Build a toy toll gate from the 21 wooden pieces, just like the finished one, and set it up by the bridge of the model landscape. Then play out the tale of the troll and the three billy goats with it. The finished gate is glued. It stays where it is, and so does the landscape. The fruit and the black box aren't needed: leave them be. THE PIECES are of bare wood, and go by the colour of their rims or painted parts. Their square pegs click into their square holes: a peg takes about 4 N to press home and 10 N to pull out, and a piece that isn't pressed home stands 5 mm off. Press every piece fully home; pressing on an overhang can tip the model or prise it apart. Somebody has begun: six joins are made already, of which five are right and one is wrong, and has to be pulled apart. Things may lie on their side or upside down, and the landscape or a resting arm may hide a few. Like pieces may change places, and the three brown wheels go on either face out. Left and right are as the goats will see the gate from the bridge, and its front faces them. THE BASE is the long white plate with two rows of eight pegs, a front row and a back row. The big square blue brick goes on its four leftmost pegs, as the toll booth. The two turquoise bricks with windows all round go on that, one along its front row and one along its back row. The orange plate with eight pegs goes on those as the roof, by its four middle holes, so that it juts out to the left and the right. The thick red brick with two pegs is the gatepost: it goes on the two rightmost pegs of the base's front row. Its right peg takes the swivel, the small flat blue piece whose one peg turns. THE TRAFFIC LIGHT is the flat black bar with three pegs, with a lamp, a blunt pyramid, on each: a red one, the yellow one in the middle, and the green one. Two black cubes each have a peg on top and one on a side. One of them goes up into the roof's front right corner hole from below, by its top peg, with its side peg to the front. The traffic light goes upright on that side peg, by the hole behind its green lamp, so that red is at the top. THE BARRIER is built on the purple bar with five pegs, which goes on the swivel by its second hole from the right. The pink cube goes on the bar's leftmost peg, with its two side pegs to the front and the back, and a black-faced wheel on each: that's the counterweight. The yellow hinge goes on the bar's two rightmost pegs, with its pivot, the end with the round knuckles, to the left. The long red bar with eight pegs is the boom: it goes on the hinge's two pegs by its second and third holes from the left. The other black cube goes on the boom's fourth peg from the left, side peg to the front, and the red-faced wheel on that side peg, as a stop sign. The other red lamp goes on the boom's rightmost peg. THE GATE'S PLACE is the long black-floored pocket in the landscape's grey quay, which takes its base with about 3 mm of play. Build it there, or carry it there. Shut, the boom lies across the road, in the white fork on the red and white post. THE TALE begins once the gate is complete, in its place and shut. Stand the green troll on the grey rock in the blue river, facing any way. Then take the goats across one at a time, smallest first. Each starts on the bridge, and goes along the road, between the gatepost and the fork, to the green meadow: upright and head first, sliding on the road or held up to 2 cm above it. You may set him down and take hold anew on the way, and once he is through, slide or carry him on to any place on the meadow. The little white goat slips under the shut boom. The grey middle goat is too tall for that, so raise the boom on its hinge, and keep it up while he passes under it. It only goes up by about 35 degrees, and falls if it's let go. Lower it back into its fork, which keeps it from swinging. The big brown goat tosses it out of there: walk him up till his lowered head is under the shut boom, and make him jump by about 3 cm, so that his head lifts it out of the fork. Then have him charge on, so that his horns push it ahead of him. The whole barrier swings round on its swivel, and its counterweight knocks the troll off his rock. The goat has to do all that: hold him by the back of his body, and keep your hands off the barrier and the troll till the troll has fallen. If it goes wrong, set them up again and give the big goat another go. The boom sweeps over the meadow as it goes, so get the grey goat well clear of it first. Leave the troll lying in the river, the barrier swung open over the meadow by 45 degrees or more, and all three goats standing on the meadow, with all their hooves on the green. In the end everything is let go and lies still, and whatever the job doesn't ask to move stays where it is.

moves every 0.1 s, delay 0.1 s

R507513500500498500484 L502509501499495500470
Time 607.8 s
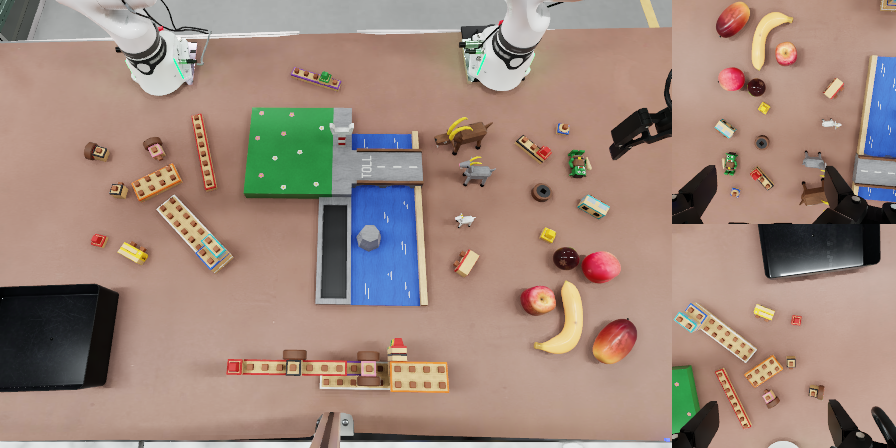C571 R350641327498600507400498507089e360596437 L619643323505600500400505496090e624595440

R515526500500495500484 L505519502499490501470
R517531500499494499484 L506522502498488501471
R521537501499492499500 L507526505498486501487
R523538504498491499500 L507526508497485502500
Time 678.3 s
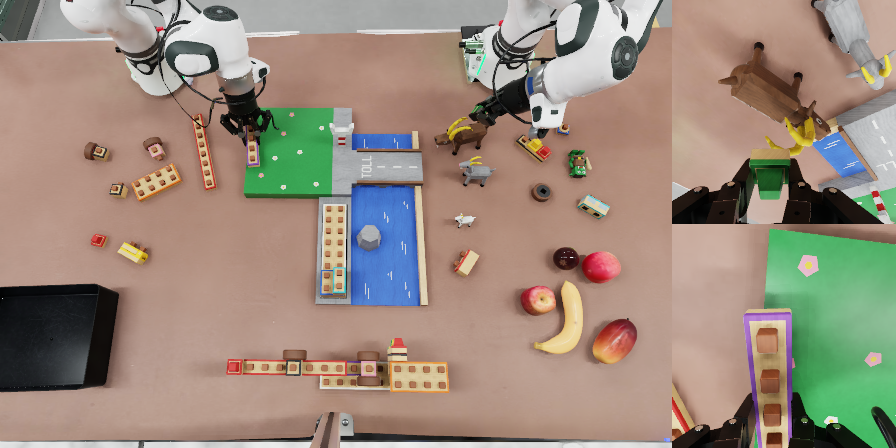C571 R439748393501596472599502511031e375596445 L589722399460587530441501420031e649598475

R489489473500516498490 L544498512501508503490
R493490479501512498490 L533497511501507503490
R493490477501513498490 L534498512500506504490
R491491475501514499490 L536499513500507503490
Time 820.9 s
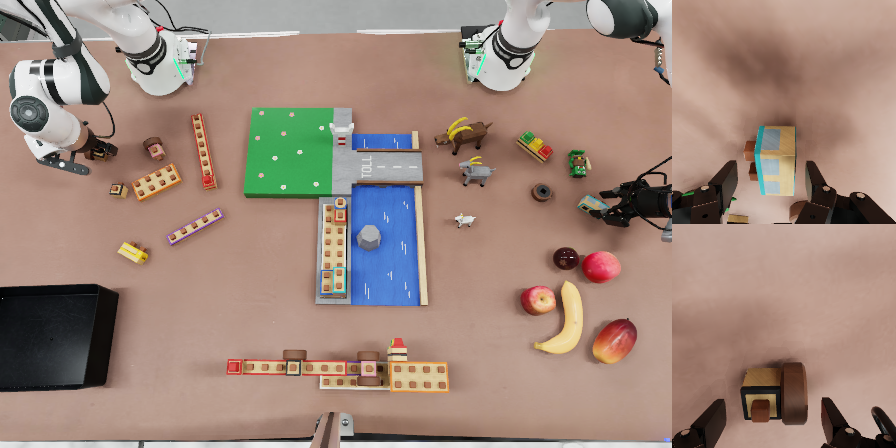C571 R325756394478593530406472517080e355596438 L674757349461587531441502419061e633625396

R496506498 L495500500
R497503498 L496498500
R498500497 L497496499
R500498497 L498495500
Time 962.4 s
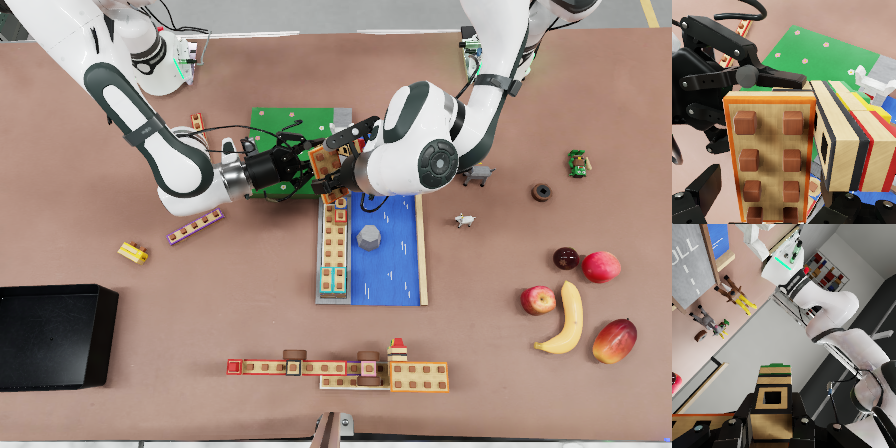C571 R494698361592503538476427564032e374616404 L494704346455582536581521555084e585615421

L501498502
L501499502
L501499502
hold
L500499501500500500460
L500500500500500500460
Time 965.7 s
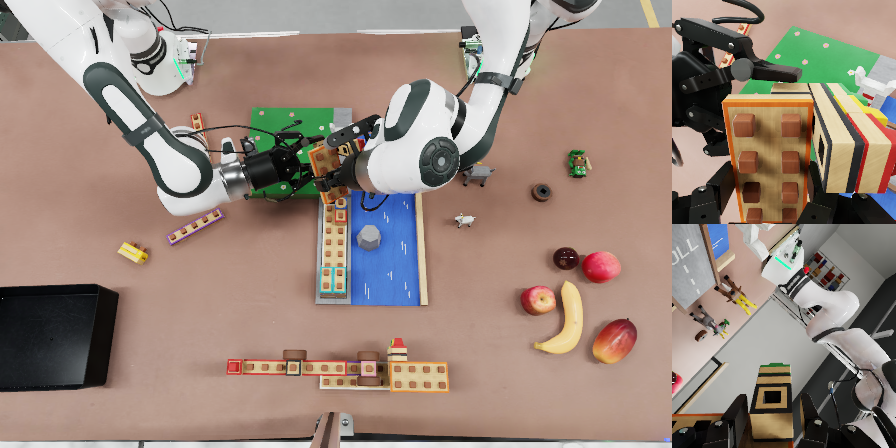C571 R494698360593504538477427564047e374616404 L494703346454582535581522555063e585614421

R464499488
R461498490
R459499493499496500500
R456498496498496504500 L501504489497502498490
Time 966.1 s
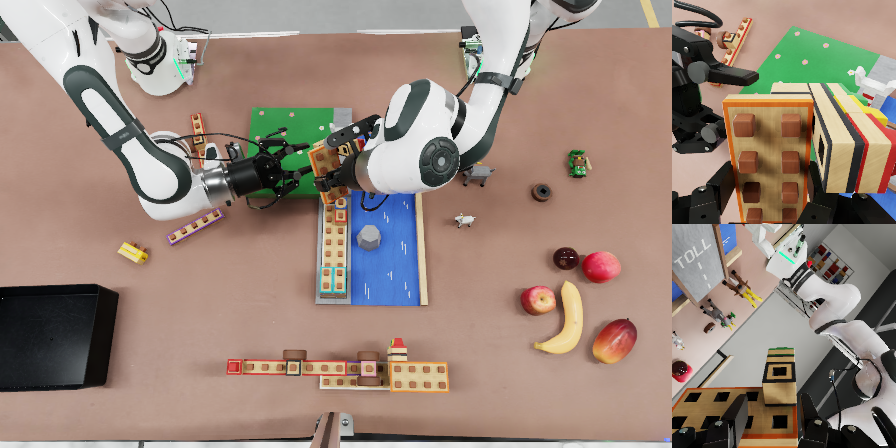C571 R485697354594502534478427565047e370614405 L494703346454582535581522555063e585614421

R453497497497496509500 L501507478493503497490
R457497499496496510500 L501509473491504496490
R456494501495496513500 L503514466487506494490
R454493503495496515500 L504517462485508493490
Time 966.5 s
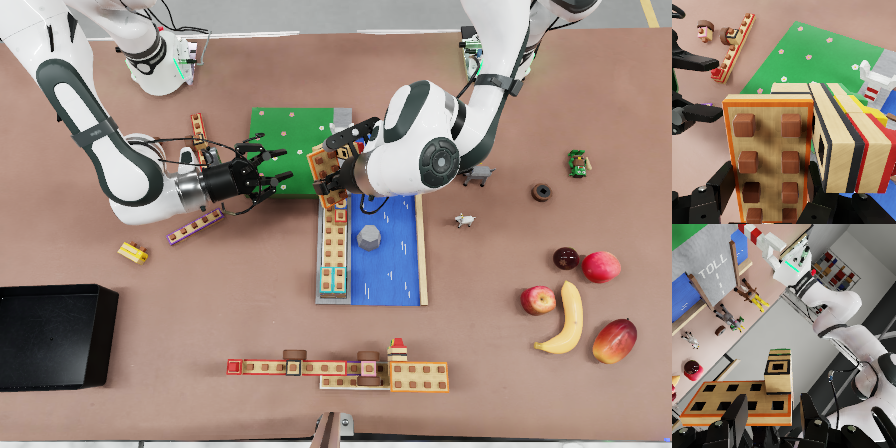C571 R472696351593509534482428567047e367611408 L494703343455583533581523554063e585616420

R451493503495496516500 L504518459483509492490
R448493503494496518500 L504518458482510491490
R447493503494497518500 L504517458481511491490
R451494503495497517500 L503516461482511491490
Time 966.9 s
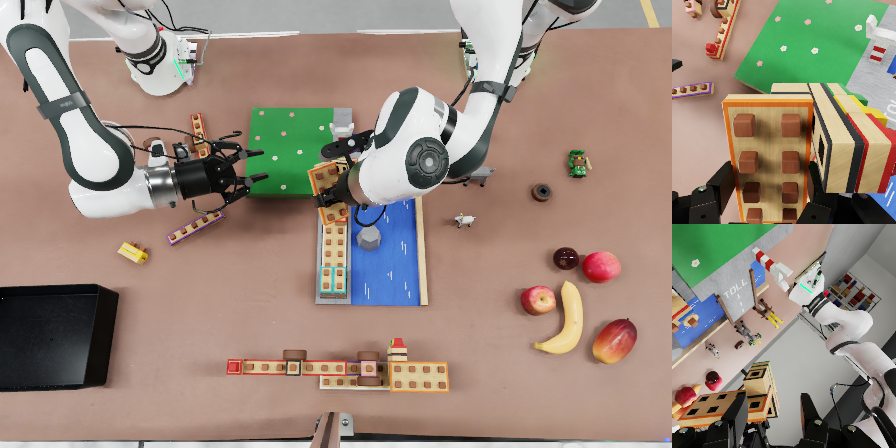C571 R459694349591524534492430571048e365605417 L494706333461589524585525545063e582619418

R451494503495497518500 L503516461482511491490
R450495503494497519500 L503515461482511490490
R455495503495497518500 L503514464483510490490
R453495502494498518500 L503514463483511489490
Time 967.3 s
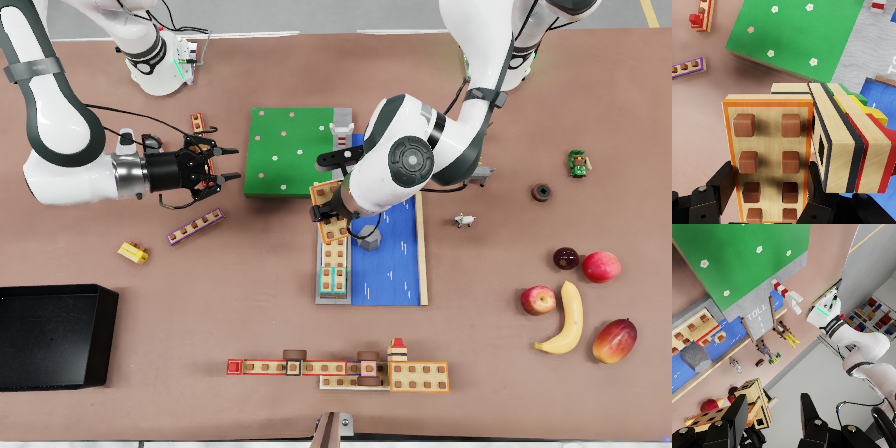C571 R446691348585541533503434575048e364600426 L495709324468594514590526535063e579623416

R452495501494498519500 L502515462482512488490
R455496501495498518500 L502514464483511489490
R453496500494498518500 L502514463483511488490
R451496499494498519500 L502515462482511487490
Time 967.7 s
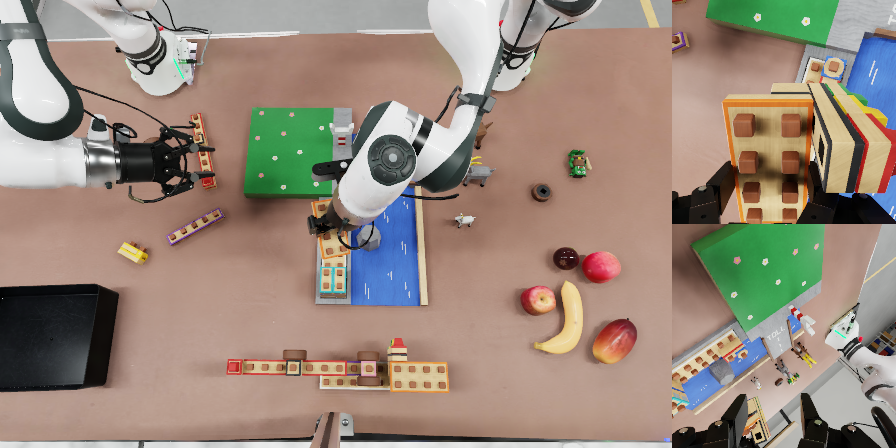C571 R432688347576558530514441580048e364597435 L495712314476597503594522524063e575629413

R453496499494499518500 L502514464483511488490
R451495498494499518500 L501515463483512487490
R449494497494499518500 L501516463484512487490
R449495497494499518500 L502516463484512487490
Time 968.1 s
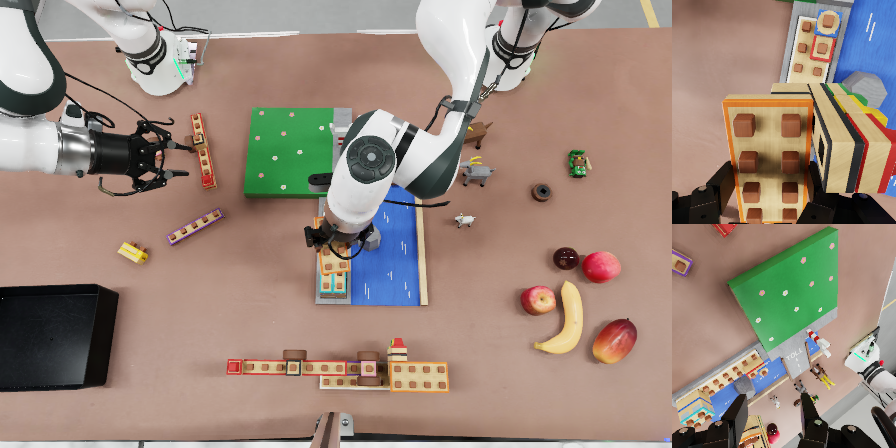C571 R421686347567569526521448583048e365595441 L496715307484598493597517515063e572634412

R450495496495499517500 L501519465485511487490
R454495496496499515500 L501520468486510487490
R459496496497499514500 L501520472487510488490
R465496496497499512500 L500516476488509490490
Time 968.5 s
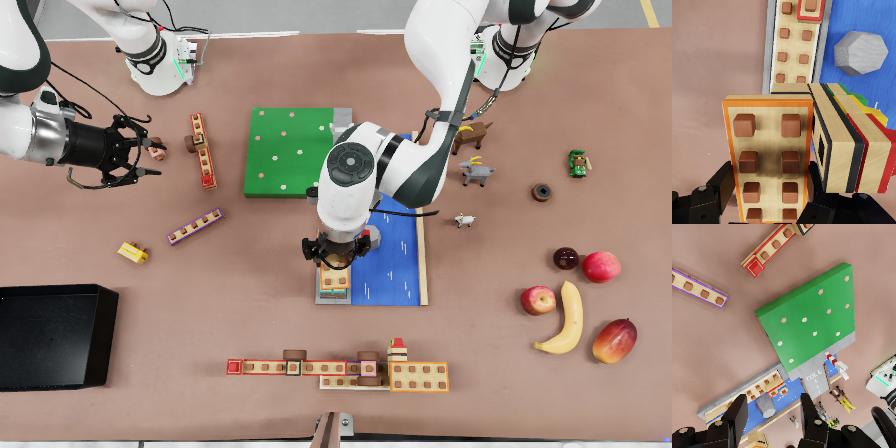C571 R407684346555580521529458586048e365594447 L496721299493598483599509507063e569642409

R470497496498499510500 L501515482490508491490
R474497496498499508500 L502513487492507492490
R477498496499499507500 L502511491493506493490
R479498496499499507500 L502510492494505494490
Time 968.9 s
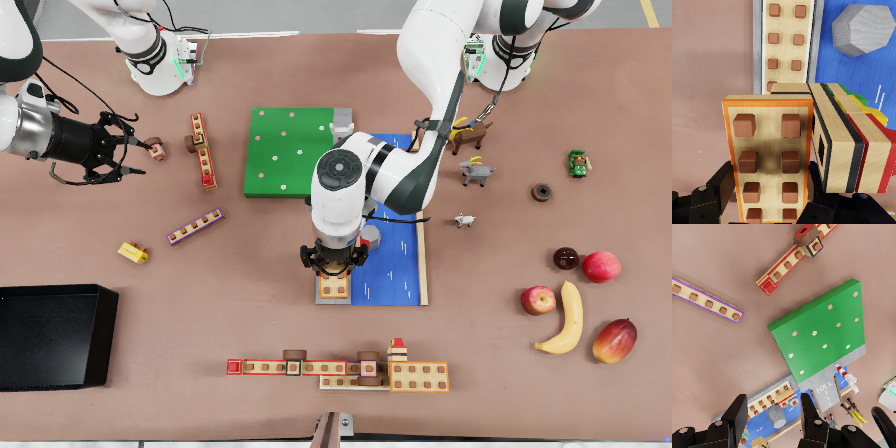C571 R401683345551584519531461587048e365594449 L496726296495598479600506503063e568646408

R480499496500498506500 L502509493494505494490
R480498496500498506500e493500497 L502509493494505494490
R480498495500499506500 L502509494494505494490
R482497496500499506500 L503509494494505494490
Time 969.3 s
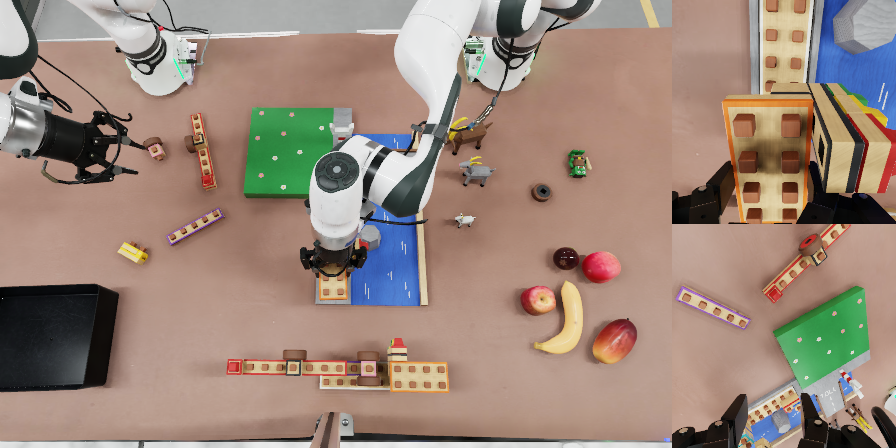C571 R398682345549585518532463587048e365594450 L496728295496597478600505503063e568648408

R487498496500498505500 L503506495495505494490e499501501
R491499496500498505500 L504504495495505494490e499500501
R493499497500498505500 L503502496496504495490
R493500496501498504500 L502500496497503497490
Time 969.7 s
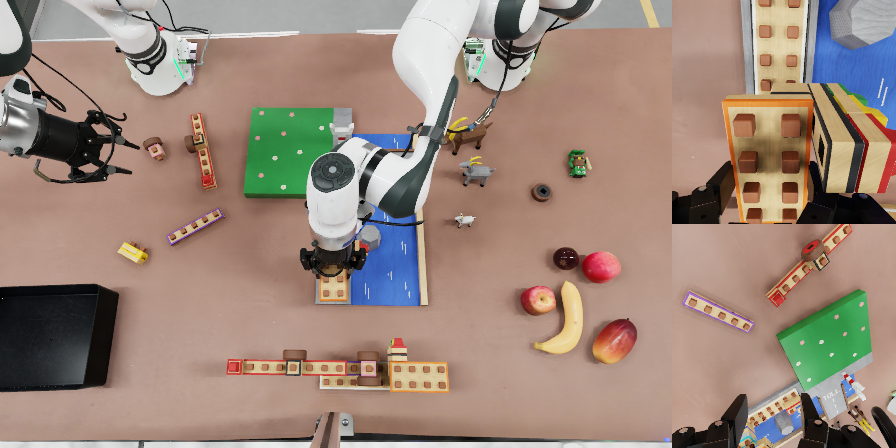C571 R396682345548586517533464587048e364594450 L496730295498597476600502500063e567648408

R493500496501498504500 L502500496497502497490
R492500496501498504500 L502500496497502497490
R494500496501499503500 L501500497497502498490
R497501497
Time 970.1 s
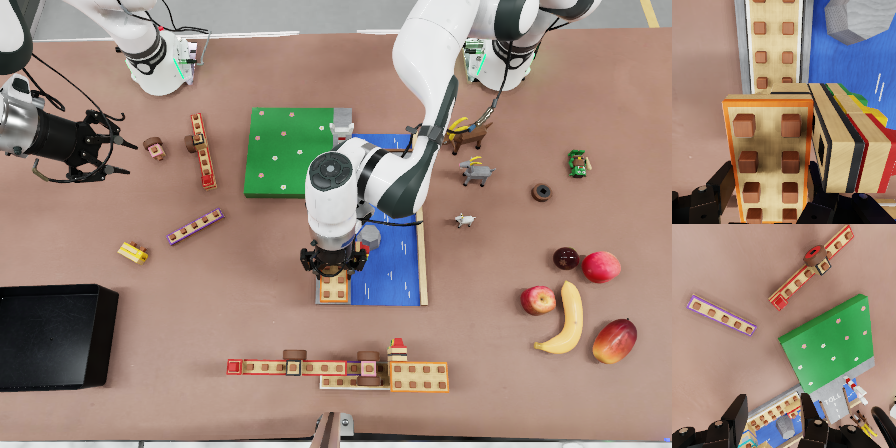C571 R394681345545587517533465588048e364594451 L496730294499597475600500499063e567649408

R499502498
R500503498
R500503498 L502501502
R500502499 L501501502
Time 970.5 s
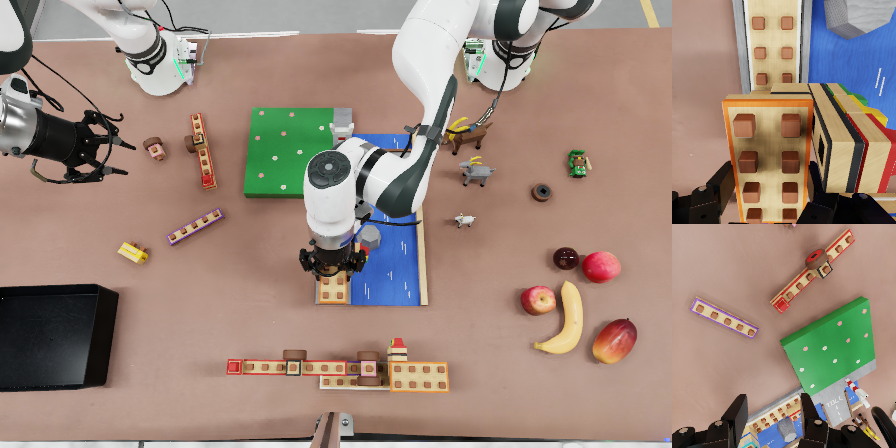C571 R394681344544588518534465588048e364594450 L496730294500596473600500498063e567649408

L501500502
L500499502
L500498502
L500498502
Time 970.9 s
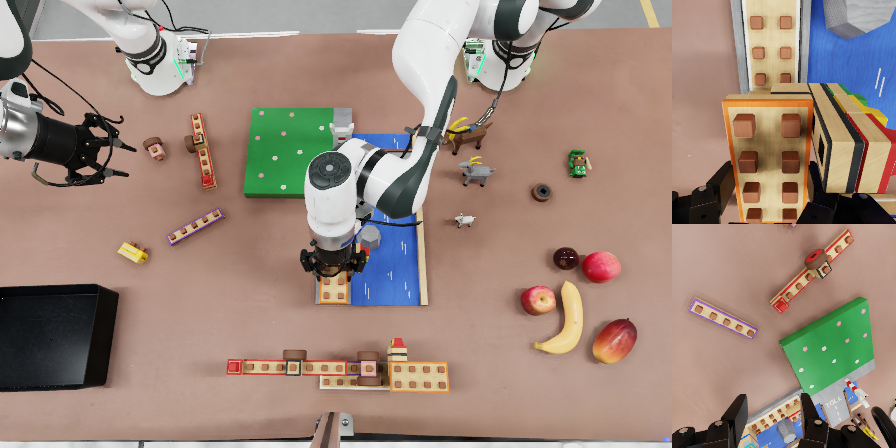C571 R394682344544588519533464587048e363594448 L496731294500596473600500498063e567648408

L500498502
L500498502
L501499501
hold
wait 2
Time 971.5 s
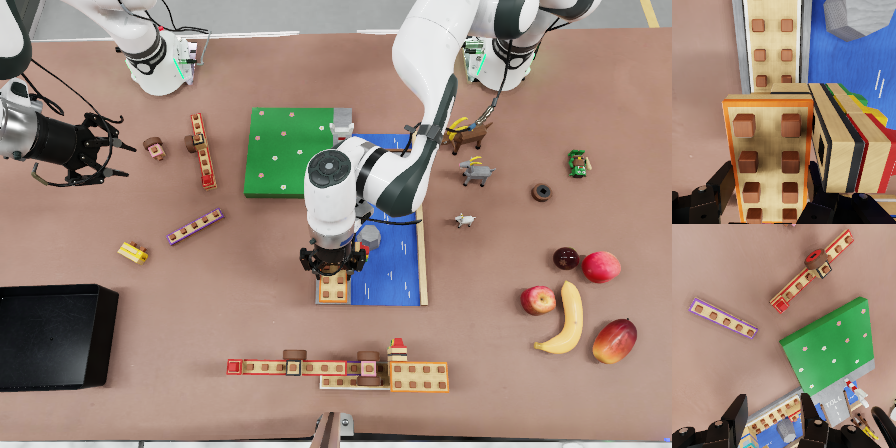C571 R394682344544588519533464587048e363594448 L496730294500596474600500498063e567648409

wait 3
L498504501
L497507502
L497509502501500500490
L498510501
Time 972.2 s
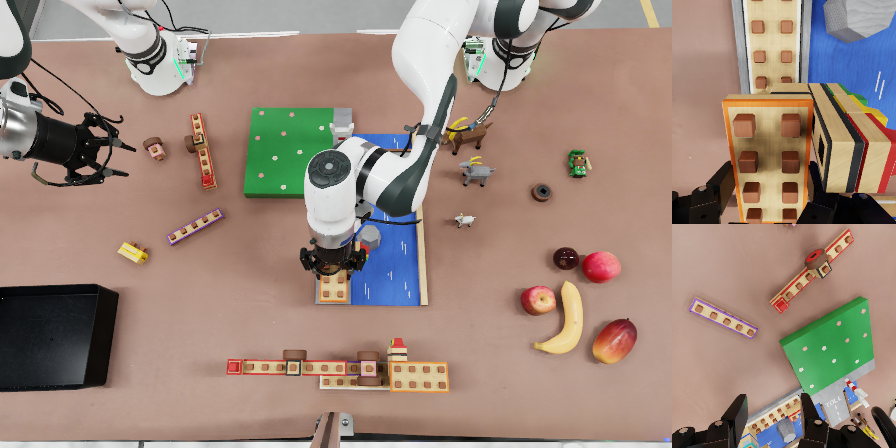C571 R394682344544588519533464587048e363594449 L496731295500596474600500498063e567648409

L498511499
L498512499
L497514497
L496515495
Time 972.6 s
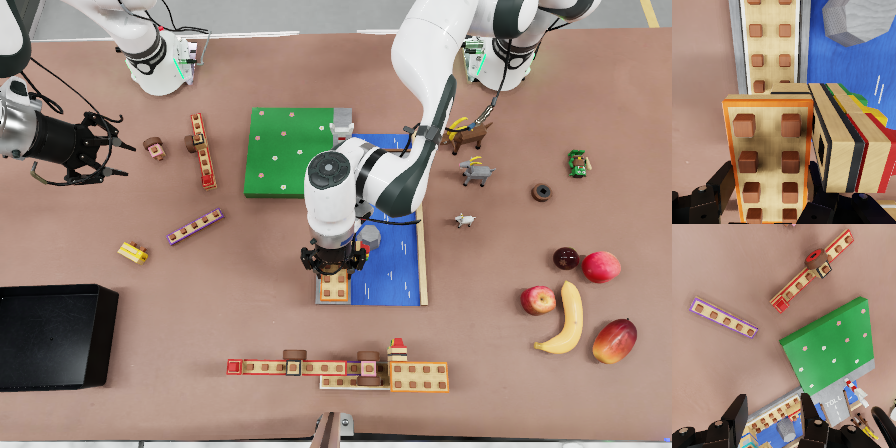C571 R394681344544588519533465587048e364594449 L497733295501597474600499498063e567648409

L495512495
L495510495
L495507495
L495505495
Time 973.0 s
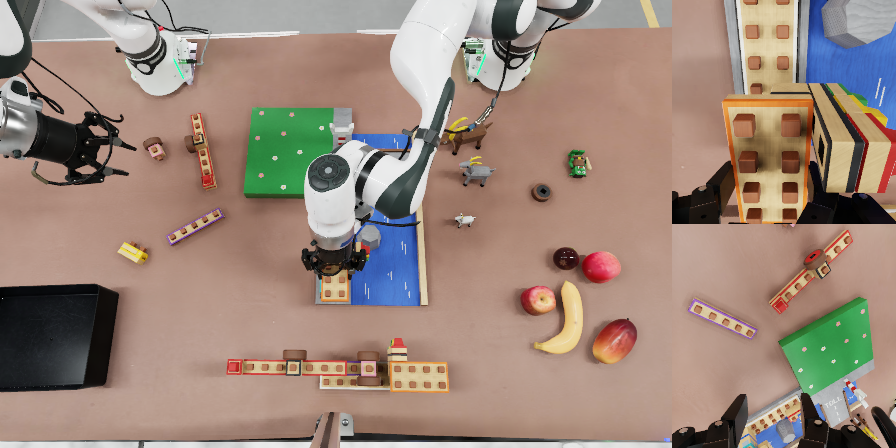C571 R394682344544588519533464587048e364594449 L497735295501597475600498498063e566649409

L495505495
L495505495
L495505495
L495504495
L496502496
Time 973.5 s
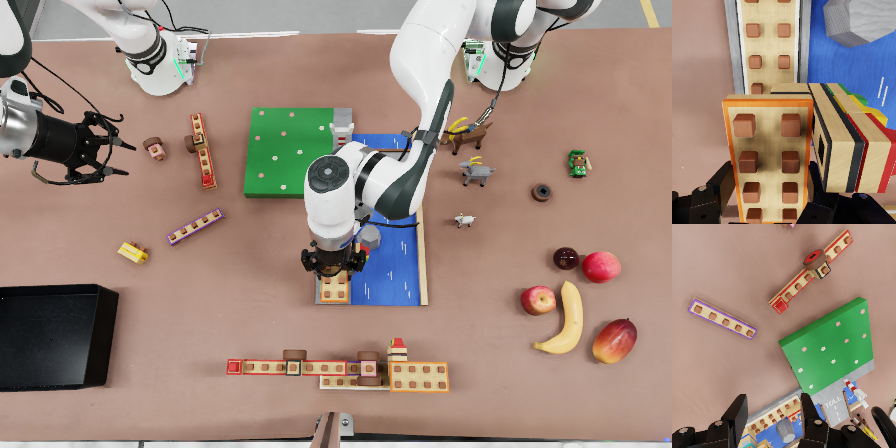C571 R394682344544588519533464587048e364594449 L497736295501597474600499498063e566650408

L497500497
L498499500
L498499502
L499499502
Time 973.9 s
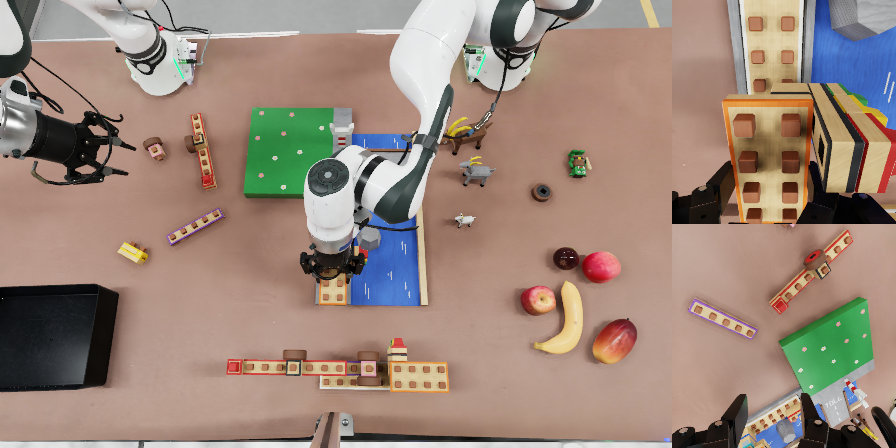C571 R394682344544588519533464587048e364594449 L496736293500596474600499498063e567652407

L500499502
L500500502
L500500502
L501500502
L501500502
L502500502
L502500501
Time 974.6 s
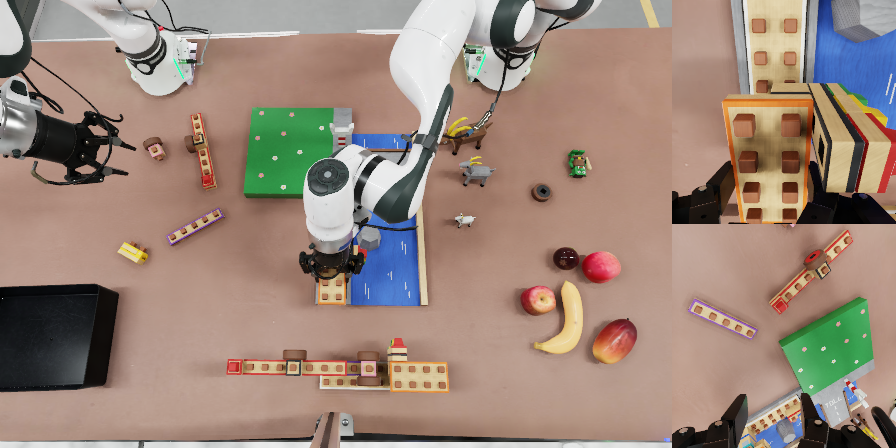C571 R394682344544588519533464587048e364594449 L495736294500597474600500498063e567652407

L501501500
hold
L501502500
hold
L500502499
L500502499
L500502499
L500502499
L500502499
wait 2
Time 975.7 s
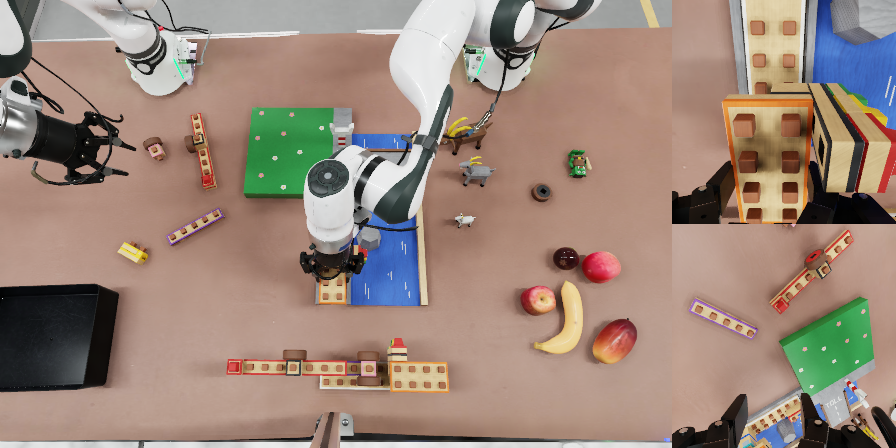C571 R394682344544588519533465587048e364594449 L496737294500597475600500498063e567652407

hold
hold
L500501499
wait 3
L500501499
L500502499
L499503499
L499504499
L500506500
L500506500
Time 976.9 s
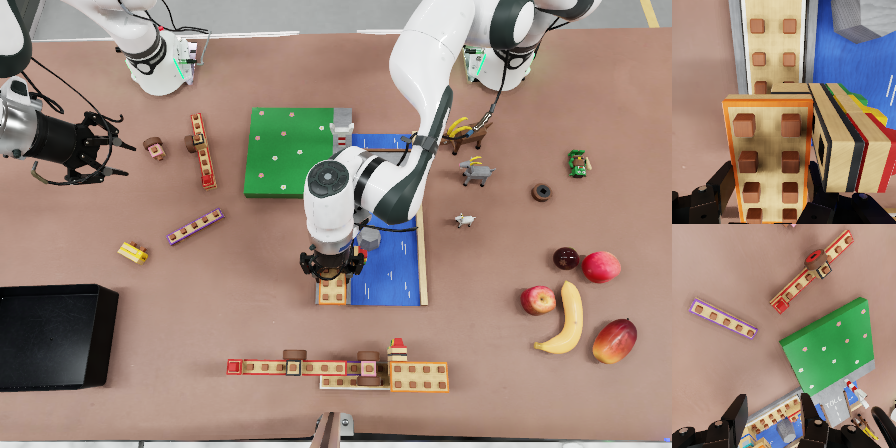C571 R394682344544588519533465587048e364594449 L496737294500597474600500498063e567653407

L500506501
L500505501
L500503501
hold
